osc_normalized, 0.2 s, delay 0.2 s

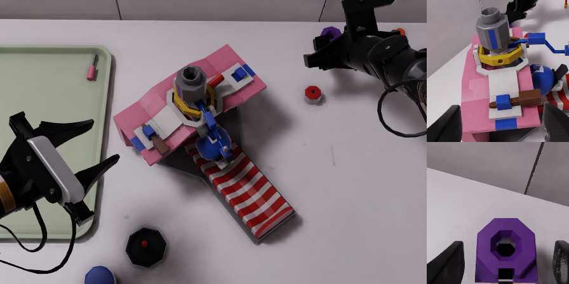R 563 -202 43, 68 21 -71, 31 -95 2, 59. L 283 162 199, 63 -70 -34, -77 -61 -18, 54. Camera -28 -8 864, 43 2 -90, 2 -100 -1

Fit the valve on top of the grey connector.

[0.003, 0.002, 0.002, 0.000, 0.000, 0.000, -0.18, 0.000, 0.000, 0.000, 0.000, 0.000, 0.000, -0.11]
